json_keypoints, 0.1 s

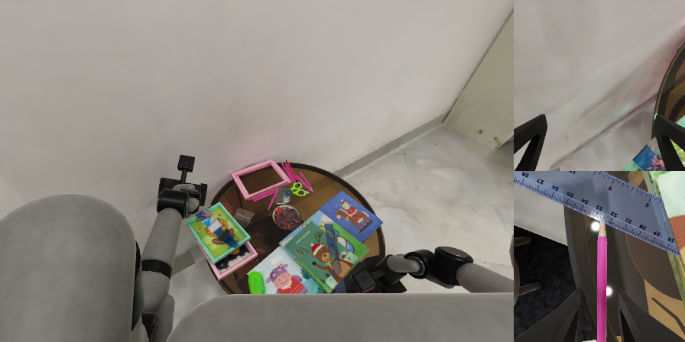R 310 -240 13, -14 34 -93, 93 36 -1, 30. L 587 286 123, 73 15 -66, -1 -97 -23, 89. Base. Camera 63 59 749, 69 0 -72, 0 -100 0
{"right": {"points": [327.4, -281.4, 124.6, 286.9, -249.3, 13.5, 333.2, -231.3, 13.0]}, "left": {"points": [498.8, 268.0, 202.3, 586.3, 233.1, 110.1, 587.1, 339.3, 135.2]}, "base": [0.0, 0.0, 0.000]}

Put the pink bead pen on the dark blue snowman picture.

{"right": {"points": [327.5, -281.5, 124.6, 288.2, -248.6, 13.5, 332.1, -231.7, 12.9]}, "left": {"points": [498.8, 267.6, 202.2, 586.4, 233.0, 110.0, 587.0, 339.1, 135.3]}}
